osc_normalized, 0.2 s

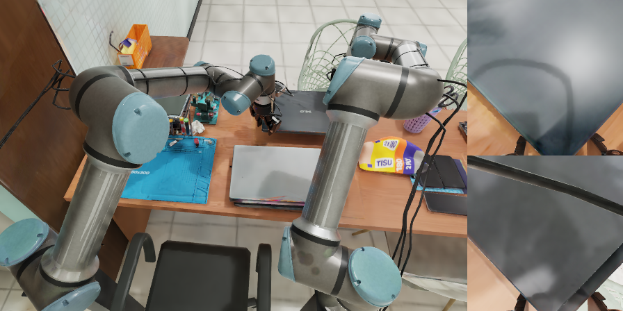R 787 -472 71, -7 5 -100, 68 73 -1, 56. L 564 -161 69, 12 -11 -99, -68 -74 0, 55. Camera -219 -116 887, 61 6 -79, 9 -100 0

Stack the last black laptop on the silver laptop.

[-0.069, 0.024, 0.016, 0.000, 0.000, 0.000, 0.18, -0.070, 0.021, 0.021, 0.000, 0.000, 0.000, 0.18]
